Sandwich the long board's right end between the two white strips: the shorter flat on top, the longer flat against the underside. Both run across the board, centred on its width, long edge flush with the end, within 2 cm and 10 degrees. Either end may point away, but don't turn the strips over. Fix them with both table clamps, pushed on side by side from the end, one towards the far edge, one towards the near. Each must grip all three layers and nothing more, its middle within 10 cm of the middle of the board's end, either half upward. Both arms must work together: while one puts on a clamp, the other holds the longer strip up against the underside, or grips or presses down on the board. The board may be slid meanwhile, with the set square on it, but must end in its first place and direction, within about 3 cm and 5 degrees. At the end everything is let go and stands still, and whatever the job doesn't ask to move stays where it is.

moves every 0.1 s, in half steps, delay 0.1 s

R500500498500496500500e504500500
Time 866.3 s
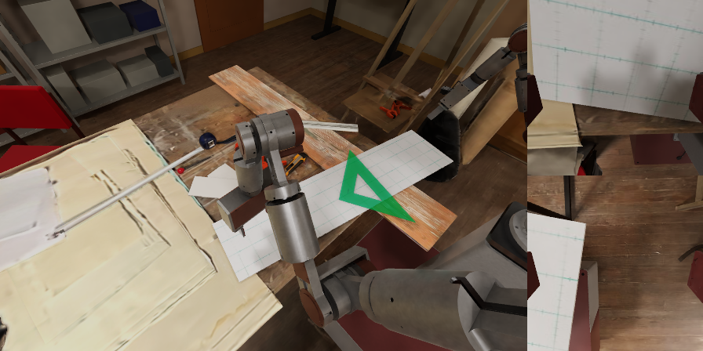C552 R664649447481596518577503564084e726634402 L491646328503600501577497564084e524622277

R501504488496486502500e513502494 L504504500
R502504480495474507500e527502489 L504504500
R503502473495464513500e539502486
R503500470498456516500e550500482
R506494467500450520500e556498482 L504502500
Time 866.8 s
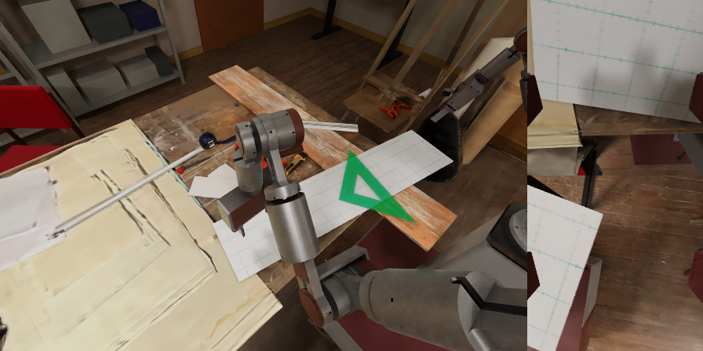C552 R664648443466594508552511585084e734634400 L491646328503600501577497564084e524622277

R508482463501446524500e560496481
R508472463503446526500e562492481
R510464465507450529500e562490481
R512456466512454531500e564488477
R515452468513458531500e558486481
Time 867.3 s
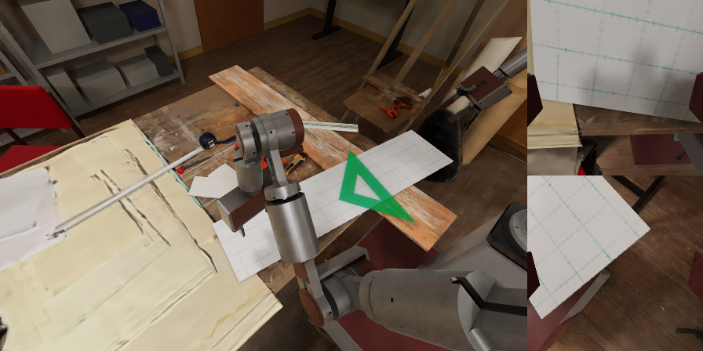C552 R666640436443582495508511599084e748632396 L491646328503600501577497564084e524622277

R513452472513464527500e551486484
R511456475511470523500e541488489
R510466481508478517500e531490490
R507480487503488510500e517494494
R503494490e506498495
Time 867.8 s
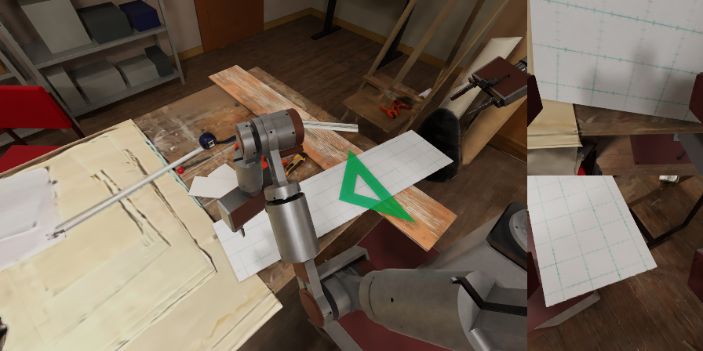C552 R669629432430571488483500599084e758630393 L491646328503600501577497564084e524622277

R501502492
R499502492
R499502492
R499502494
R499504494
R500502496
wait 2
R491502493494502505500e499504488
R470502481476508521500e489514459
R444500470452516540500e475526422
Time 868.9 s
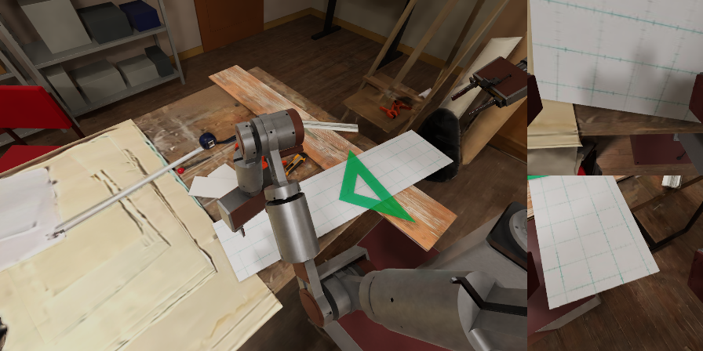C552 R664629429423561482486510598084e755631383 L491646328503600501577497564084e524622277

R430500472430528554500e465530389
R436506489412542562500e458524360
R461528514402556563500e452514340
R494566537396568560500e449498331
R529614541393576550500e447482333
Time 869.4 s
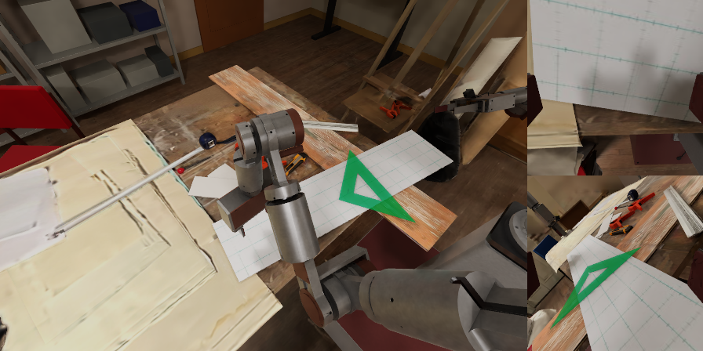C552 R654635431400503498501573568084e747634355 L491646328503600501577497564084e524622277

R557654526398576538500e448468345
R570668498410568526500e453462370
R564648477429552516500e463464404
R543596475457532509500e477476442
R517536488484512504500e491490477
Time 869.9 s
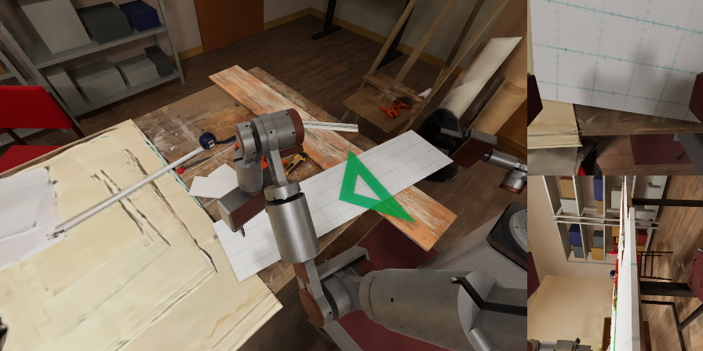C552 R669671431414500552501600501084e736628326 L491646328503600501577497564084e524622277

R502506496
hold
hold
hold
R490498497500500500460
R477496494500500500460
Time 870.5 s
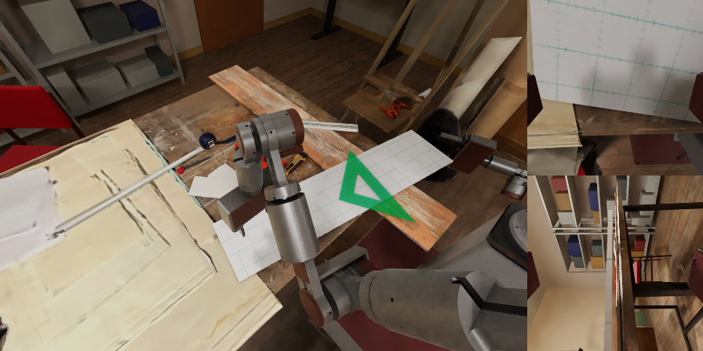C552 R669672431415500553500600500066e735627323 L491646328503600501577497564084e524622277

R473496493500500500473
R471496493500500500490
R477496494500500500495
R477498491500500500485e508496495
R476500487500500500486e509496493
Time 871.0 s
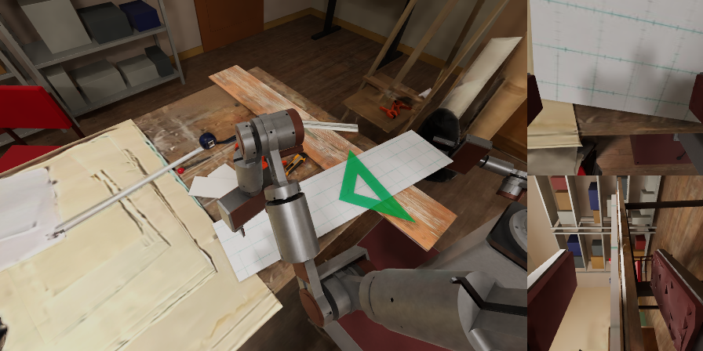C552 R662671429415500553500600500033e733627322 L491646328503600501577497564084e524622277

R487500489500500500494
R498500498500500500471
R500500500500500500472
R500500500500500500490
hold
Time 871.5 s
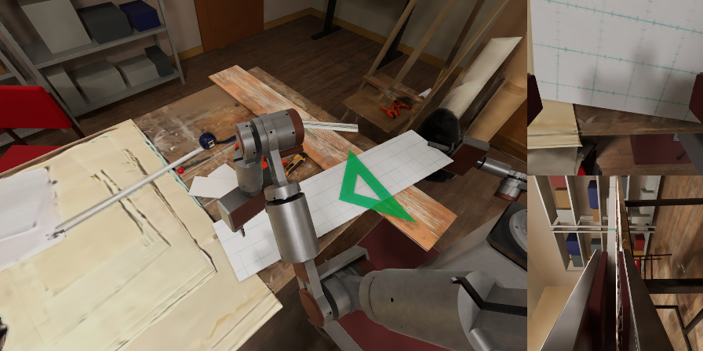C552 R660671428415500552501600501005e733626321 L491646328503600501577497564084e524622277

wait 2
R488500499
R476500499500498500497
R472500497500496500497e505504508
R472500497e509504509
R469500495500496500497
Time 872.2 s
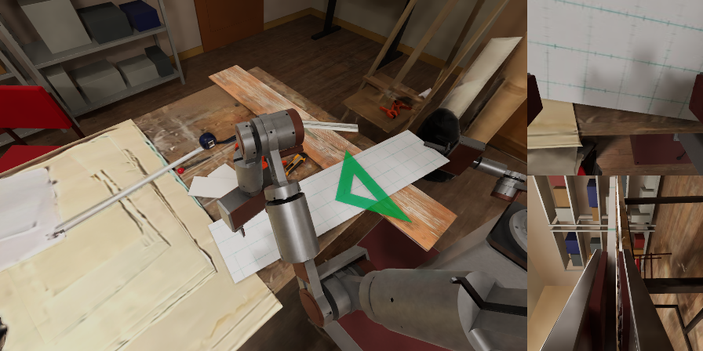C552 R655672428414501551501600501004e733627322 L491646328503600501577497564084e524622277

R479500496
R482500498
R476500499500498500497
R470500497500496500497e503506510
R470500497e505506511
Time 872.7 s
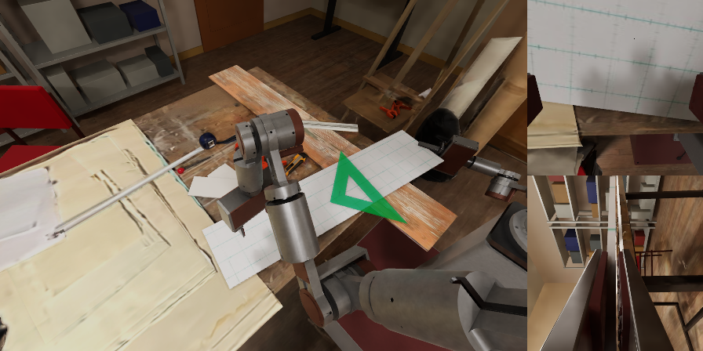C552 R648672427413501549501600500004e732628323 L491646328503600501577497564084e524622277

R471500495500496500497
R482500498
R482500498
R473502497500498500497
R472500497500496500497
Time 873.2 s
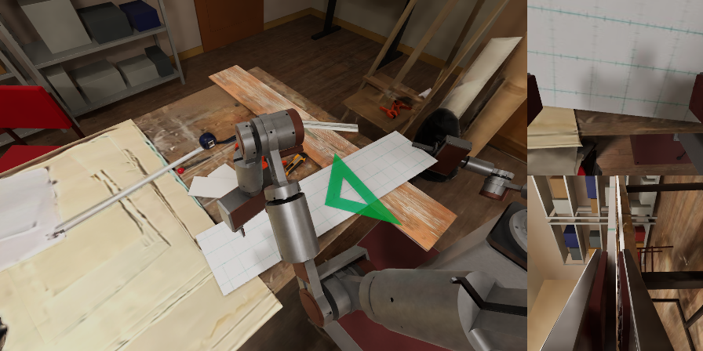C552 R643672427412501548501600500004e732629325 L491646328503600501577497564084e524622277

R472500497e504508514
R472500497500496500497e504506514
R479500496
R480500498
R473500497500496500497
